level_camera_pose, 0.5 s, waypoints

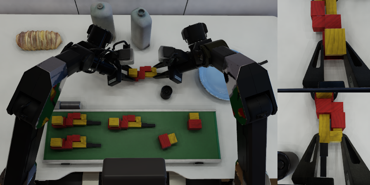R 77 831 387, -77 64 0, 1 1 100, 31. L -6 838 377, 75 66 -2, 0 -3 -100, 28. Camera 865, 2 94 35, 100 -2 0
R519708347423564500501501600031 L498710344575566498500497400028

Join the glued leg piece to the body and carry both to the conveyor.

R518695340423564501501500600000 L497695338576565499499500400000
